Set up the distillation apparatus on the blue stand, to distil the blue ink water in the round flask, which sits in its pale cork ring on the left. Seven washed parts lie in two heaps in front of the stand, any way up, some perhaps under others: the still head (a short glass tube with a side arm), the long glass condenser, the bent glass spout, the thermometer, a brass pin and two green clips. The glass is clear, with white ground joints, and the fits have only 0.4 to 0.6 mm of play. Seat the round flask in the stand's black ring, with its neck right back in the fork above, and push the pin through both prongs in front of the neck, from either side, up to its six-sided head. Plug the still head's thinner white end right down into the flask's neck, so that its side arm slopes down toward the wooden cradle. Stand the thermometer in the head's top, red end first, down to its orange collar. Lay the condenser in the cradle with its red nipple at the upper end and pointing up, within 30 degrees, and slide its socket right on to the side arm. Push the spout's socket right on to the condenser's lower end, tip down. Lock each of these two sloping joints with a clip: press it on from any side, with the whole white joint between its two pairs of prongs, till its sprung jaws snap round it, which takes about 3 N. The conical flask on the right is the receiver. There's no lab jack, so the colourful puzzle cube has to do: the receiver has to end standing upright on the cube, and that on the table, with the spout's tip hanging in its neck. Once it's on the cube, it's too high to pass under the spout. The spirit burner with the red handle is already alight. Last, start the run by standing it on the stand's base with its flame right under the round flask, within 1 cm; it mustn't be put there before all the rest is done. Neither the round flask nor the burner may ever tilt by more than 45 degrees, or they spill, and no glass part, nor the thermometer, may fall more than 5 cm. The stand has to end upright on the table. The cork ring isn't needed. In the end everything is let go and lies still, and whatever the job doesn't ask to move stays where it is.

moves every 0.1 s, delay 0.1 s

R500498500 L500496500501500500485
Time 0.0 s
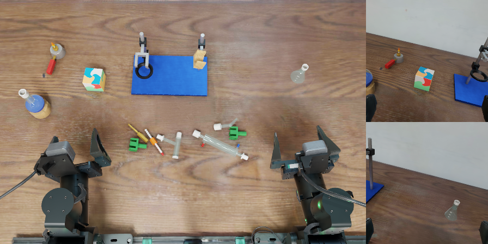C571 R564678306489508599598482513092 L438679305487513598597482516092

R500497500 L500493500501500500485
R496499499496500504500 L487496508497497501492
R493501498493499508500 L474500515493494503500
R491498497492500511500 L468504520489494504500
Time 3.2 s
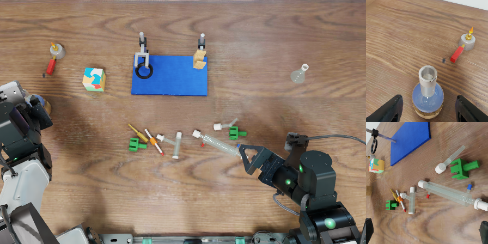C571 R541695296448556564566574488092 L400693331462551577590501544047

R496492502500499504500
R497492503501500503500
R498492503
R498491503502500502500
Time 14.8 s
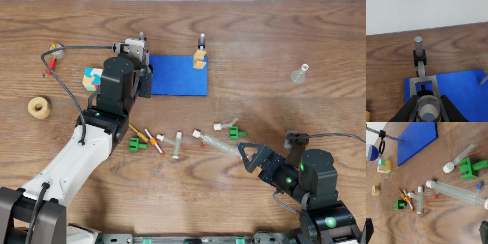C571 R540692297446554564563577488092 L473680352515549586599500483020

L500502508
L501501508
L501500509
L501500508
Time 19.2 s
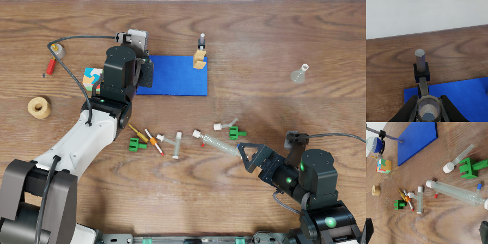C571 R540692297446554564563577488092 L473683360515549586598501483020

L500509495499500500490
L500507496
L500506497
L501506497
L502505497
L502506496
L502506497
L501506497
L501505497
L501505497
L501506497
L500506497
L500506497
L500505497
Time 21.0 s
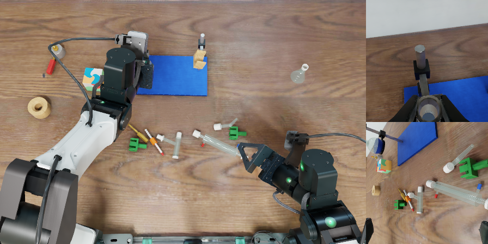C571 R540692297446554564563577488092 L473684360515549586598501483020

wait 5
L500501499500500500522
L500501499500500500522
L500501499500500500518
L501498500
L501498501
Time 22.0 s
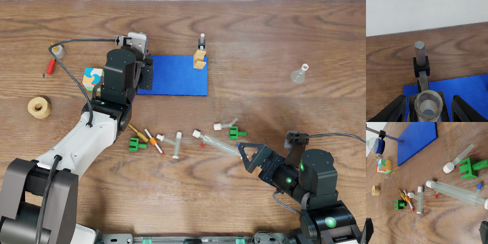C571 R540692297446554564563577488092 L473685359515549586598501482041

L500498501
L500498501
L499498501
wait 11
R500500500500500500485 L500494499
R500501500500500499485 L500490498502500500500
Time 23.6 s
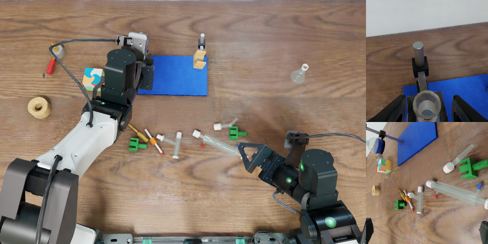C571 R540692297446554564563577488089 L474685359515549586598501482041

R495503500502495492493 L498487493
R490504500504490486500 L497487489
R487505500505486481485 L496489482
R488503501507485478485 L496496477
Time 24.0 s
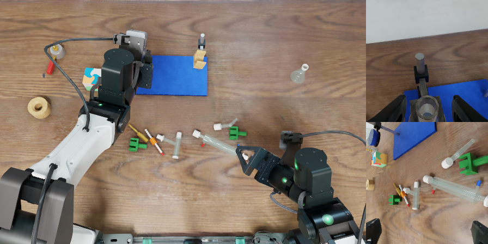C571 R537695296446559559570571494071 L473679358516545588598501482041

R490502502508485477477 L490492477498499501500
R491502503508484477484 L484486478499498500500
R493502504508486479478 L484475483503498500500
R494501504508487482485 L485468488505498499500
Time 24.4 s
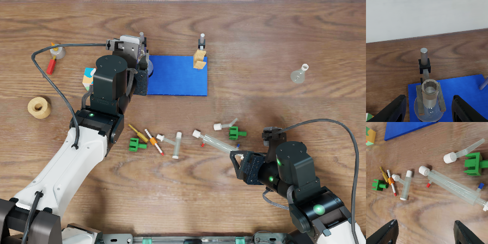C571 R533696296449567554582556507045 L471673352515545588599501483041

R494501503507487484492 L487466491505499500500
R497499502506491488500 L492477495
R496499502505490489500 L493469497505501500500
R495500501505490488500 L492461497507502500500
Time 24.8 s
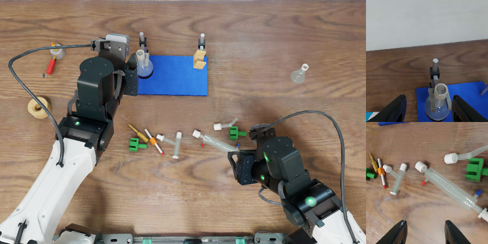C571 R531698296454572552588543520034 L466665348513541590599500486041

R493498502505488488500 L490451495509502499500
R495499501504490490500 L493456497509502500500
R495500501504490489500 L494458494508502500500
R493499501505488489500 L493461491507502501500
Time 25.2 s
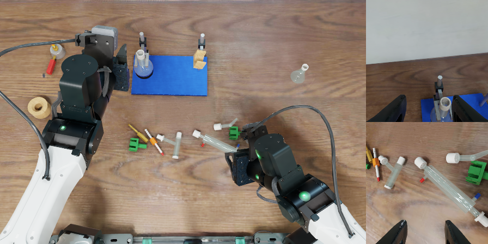C571 R529698297456575549590534528034 L463653347513534593599500486041

R492499501505487488500 L491455488508502501500
R495499501504490490500 L494460491508502501500
R494499501504489490500 L494461489508502501500
R494499501505488489500 L493463486507502501500
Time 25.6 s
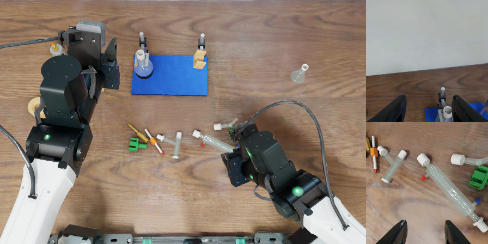C571 R527699297459579546589523539034 L460641343513526596599501487041

R492499501505487488500 L491458483508502501500
R495499501504490490500 L494464487507502501500
R495499501504489490500 L495465485507503502500
R494500501504488489500 L494467483506502502500
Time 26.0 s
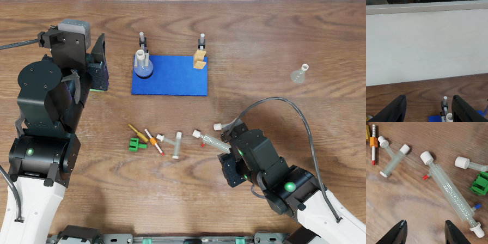C571 R525699297462581544587514548034 L457631338512520597599502487041

R492500501504486488500 L493461478507502503500
R494499501504489491500 L496466483507502502500
R495499501504489491500 L496467481508502502500
R494500501504488490500 L496470479506502503500
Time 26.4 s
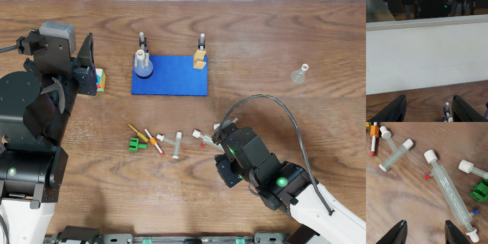C571 R524700297465584542582505557034 L454622332512514598599503487041

R492500501504486488500 L494466474507502503500
R495500500503489491500 L497469480507502503500
R494500501503487489500 L496472478506502503500
R492500501504484487500 L494477475504501504500
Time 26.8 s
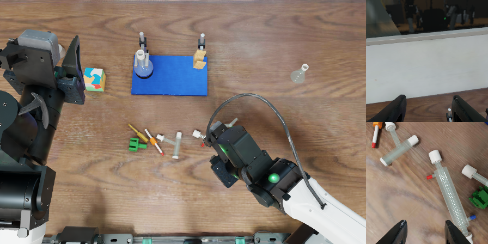C571 R522701297469586540575497566034 L451613325512507599599506488041

R492500501504486489500 L495481481503501504500
R492500501504485488500 L494497489500500504500
R492501500503483487500 L491520499493499505500
R493500501503485489500 L491527504491499504500
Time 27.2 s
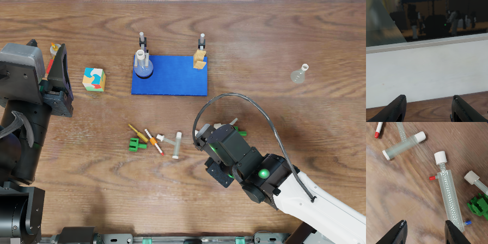C571 R519701298473589538565487575034 L448608318509504599599508490041

R494500501503486490500 L491537509488499504500
R494500500503486490500 L489544513486499503500
R492501500503485489500 L487551516483498503500
R494500500503487491500 L490544515485499502500
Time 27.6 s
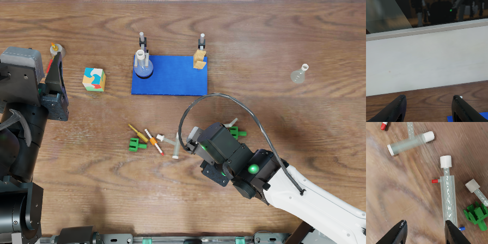C571 R517702298478591536551479583034 L443618320504516599599511494041

R495500501503487491500 L490545513485500502500
R495500500502487490500 L487547511485499501500
R493501500502486489500 L486552511483499501500
R494501500502488491500 L489545509485500501500
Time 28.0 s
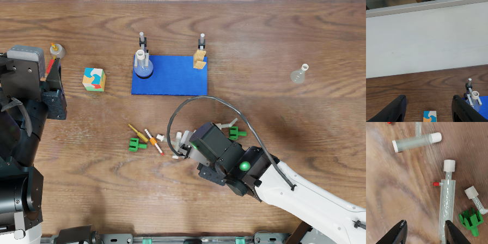C571 R516702298481592535541475588034 L439628323501527596599511496041

R494501500502487491500 L489545506485500501500
R494501500502486490500 L487548503485499500500
R493501500502484489500 L485552501483499500500
R495501500502488492500 L491541501487500499500
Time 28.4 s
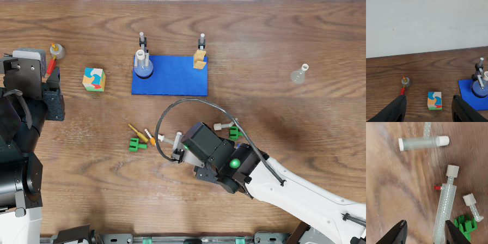C571 R514703298485593534528471591034 L434640324497541591599511498041

R495501500502488491500 L491541498487500499500
R494501500501487490500 L490544495486500498500
R492501500501485489500 L486552494483499498500
R495501500501488492500 L492541496486501498500
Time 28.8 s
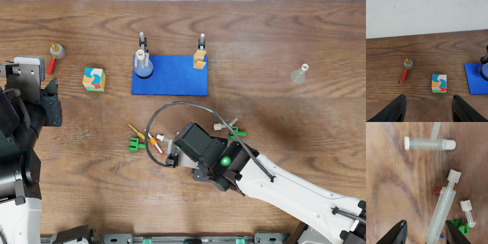C571 R512703299490594533513468594034 L429653323494553584600509501041

R495501500502487492500 L493540493487501497500
R495501499501486490500 L492542490486500496500
R493502499501484489500 L489551487483499495500
R495502500501488492500 L494541491487501496500
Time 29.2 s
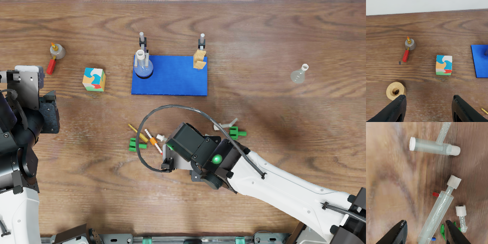C571 R510704299493594533501467594034 L426662321493562578600507502041

R495502500501487491500 L496540490487501496500
R494502500501485489500 L497542487486502495500
R492502499501484489500 L496548484484501494500
R492503500501481487500 L499537488488502495500
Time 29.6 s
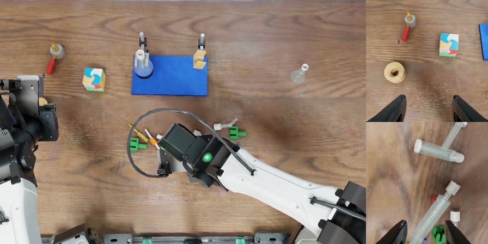C571 R508704299497594533485467593034 L422674317494573568600504504041

R492502500501479485500 L502522493493503497500
R491503500501477484500 L504513497496503497500
R490503500501476483500 L504512497497502497500
R490503501501475483500 L504512497497502497500
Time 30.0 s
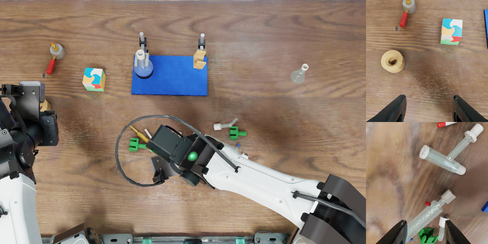C571 R505705299503594534466469589034 L422677316495575566600504504041

R490503501501475483500 L504512497496502497500
R491504501501475482500 L503509498497502498500
R491504500500475482500 L502506498
R491504501500475482500 L501503499
